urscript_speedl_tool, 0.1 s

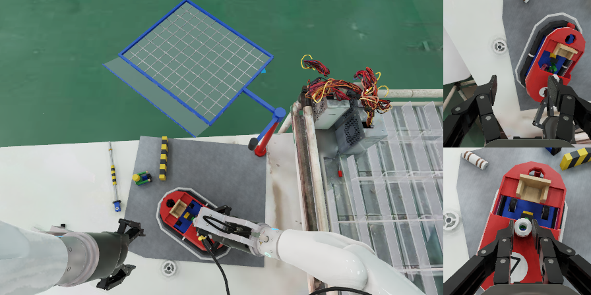R -37 792 63, -61 76 22, 34 0 94, 23. L -165 642 -10, 10 99 3, 23 -5 97, 63. Camera 918, 4 94 34, 100 -4 0

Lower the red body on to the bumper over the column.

speedl(in_tool([-0.014, 0.000, 0.016, 0.00, 0.00, 0.00]), a=5) # right
rq_move(255) # right
speedl(in_tool([0.000, 0.000, 0.000, 0.00, 0.00, 0.00]), a=5) # left
rq_move(94) # left
